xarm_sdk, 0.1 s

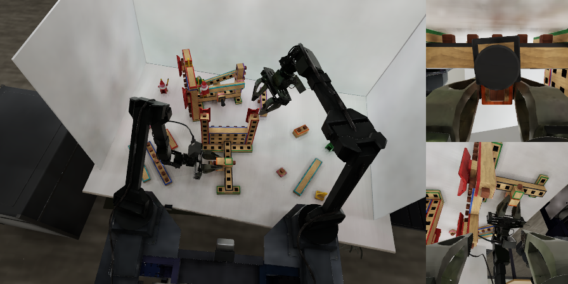R 367 -93 294, -23 45 -86, -94 -34 8, 61. L 245 28 62, 6 -97 -24, 100 6 0, 31. Camera -197 31 996, 50 3 -87, 7 -100 1
right.set_servo_cartesian([367.4, -92.9, 294.0, 174.8, 30.0, -72.9])
right.set_gripper_position(760)
left.set_servo_cartesian([244.8, 28.2, 61.7, -179.4, 76.1, 94.0])
left.set_gripper_position(393)

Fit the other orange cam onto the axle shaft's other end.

right.set_servo_cartesian([389.8, -109.2, 289.6, 175.0, 30.5, -72.4])
right.set_gripper_position(769)
left.set_servo_cartesian([244.8, 27.9, 61.7, -179.6, 76.1, 93.9])
left.set_gripper_position(0)
